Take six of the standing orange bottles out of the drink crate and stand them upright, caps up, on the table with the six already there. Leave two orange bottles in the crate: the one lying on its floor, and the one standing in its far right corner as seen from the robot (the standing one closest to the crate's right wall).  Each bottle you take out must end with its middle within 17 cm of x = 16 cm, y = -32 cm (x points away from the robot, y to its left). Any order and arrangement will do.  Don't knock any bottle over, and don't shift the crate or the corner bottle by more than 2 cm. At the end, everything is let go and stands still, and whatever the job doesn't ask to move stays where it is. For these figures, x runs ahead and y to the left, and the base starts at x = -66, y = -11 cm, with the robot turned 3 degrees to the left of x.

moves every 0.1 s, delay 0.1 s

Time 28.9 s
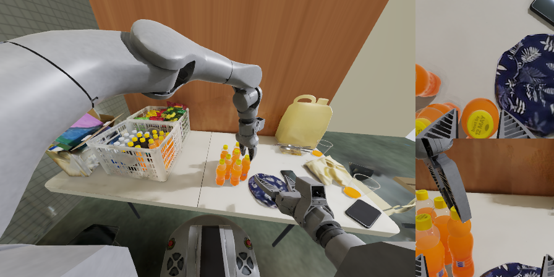C533 R567600343502542591600498499119e550560176 L552608375522596515563497422044e480491313 E500533

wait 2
L498482498
L495463496
L489455496
L483458498
L475467500
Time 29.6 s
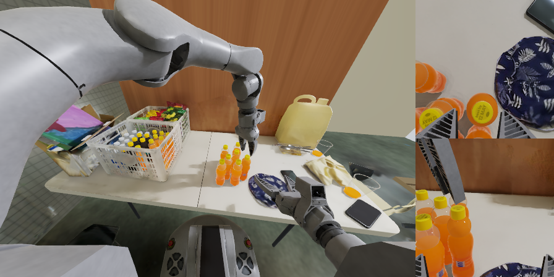C533 R567600343502542591600498499119e550560176 L548595374522597515562498422045e475484311 E500533

L471474500500498499500
L466481501
L465484504501497499500
L463489505501497499500
L463491504501497499500
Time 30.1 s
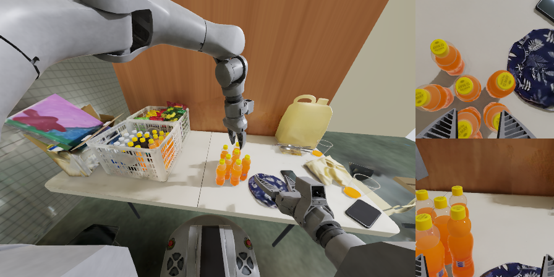C533 R567600343502542591600498499119e550560176 L533588374522596515564497424045e462475311 E500533

L463493505501497499500
L462494506502497499500
L462494505501496499500
L462494505501496499500e469491492
L463494506502496499500
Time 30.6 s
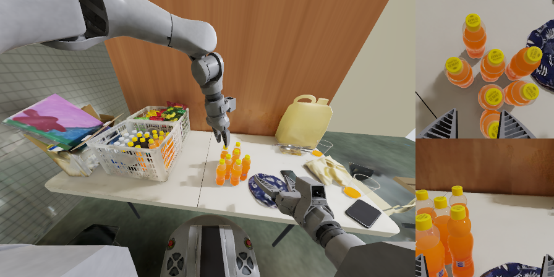C533 R567600343502542591600498499119e550560176 L515586375522596517568497427045e445471310 E500533

L464493505502496499500
L463494505501496499500
L463494505501496499500
L463495503501496499500
L462495503501496499500
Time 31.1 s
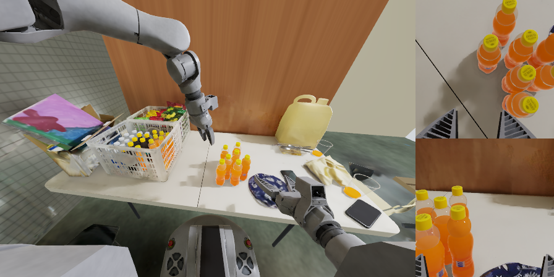C533 R567600343502542591600498499119e550560176 L497585378522595521573498432045e430469306 E500533

L462495503501496499500
L463495503501496499500
L463495503501496499500
L463496503501495499500
L463496502501495499500
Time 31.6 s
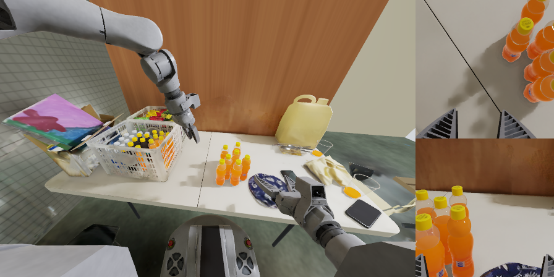C533 R567600343502542591600498499119e550560176 L479584379522595524577498437045e416471300 E500533

L462495503501496499500
L463495502501496499500
L463496502501496499500
L463496502501496499500
L463496502501495499500
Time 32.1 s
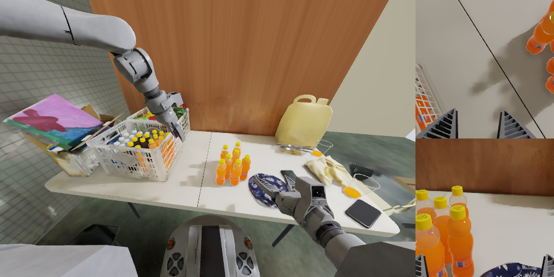C533 R567600343502542591600498499119e550560176 L460583381521594527582498442045e405474293 E500533

L464496502501495499500
L464495502501496498500
L463496502500496498500
L462496502500496499500e489501485
L463496503501496499500e491499485
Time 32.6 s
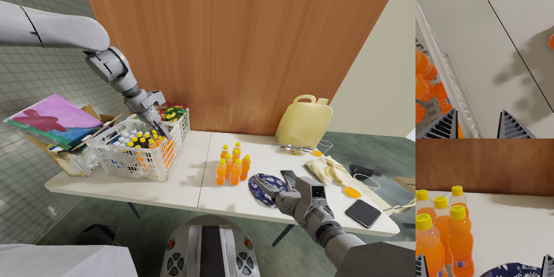C533 R567600343502542591600498499119e550560176 L442582382521593529585497448045e396478286 E500533

L466491506503496499500
L466491506502496499500
L464494503501497499500
L463496503501497499500
L464496503501496498500
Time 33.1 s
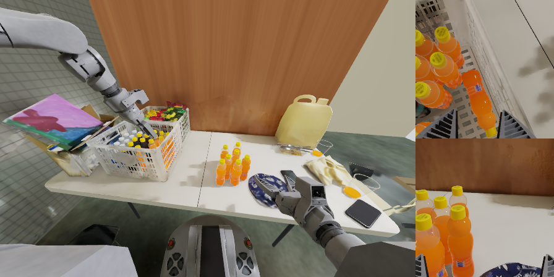C533 R567600343502542591600498499119e550560176 L423581384520593532588498453045e391479281 E500533

L464496503501497499500e497498491
L464496503501497499500e499496493
L466492509502498499500
L466497508502498499500
L480500504
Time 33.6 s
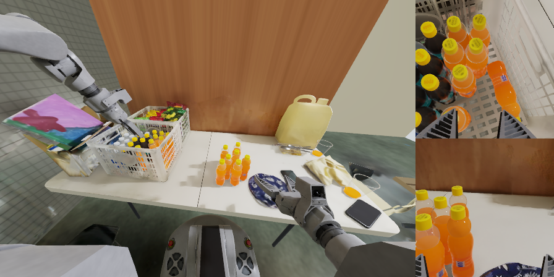C533 R567600343502542591600498499119e550560176 L405581385519592534590497457045e389480277 E500533

L486505504
L484509505
L482513503
L491508502
L496509501
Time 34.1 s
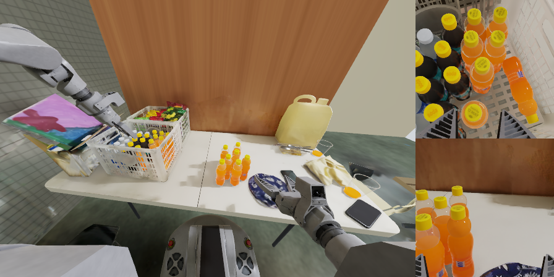C533 R567600343502542591600498499119e550560176 L396585387519592535590497458045e388482278 E500533

L498511501
L498512501e502500504
L498509501e503498504
L500503504
L501502504
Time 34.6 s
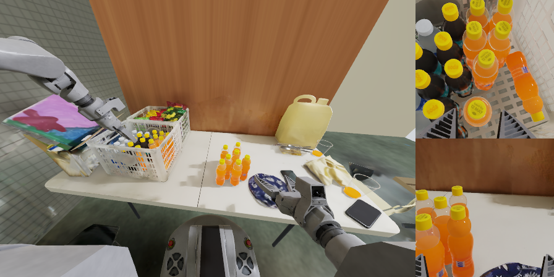C533 R567600343502542591600498499119e550560176 L395590387519592534590497458045e389483280 E500533

L501505501
L501505501
L500505501
L501504500
L501501500
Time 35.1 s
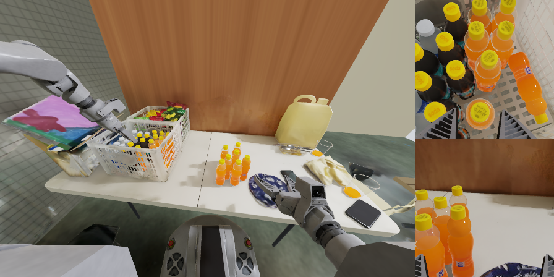C533 R567600343502542591600498499119e550560176 L394592388519592535590497457045e389484281 E500533

L502500500
L502500499
L502500499
L502500500
L502499500
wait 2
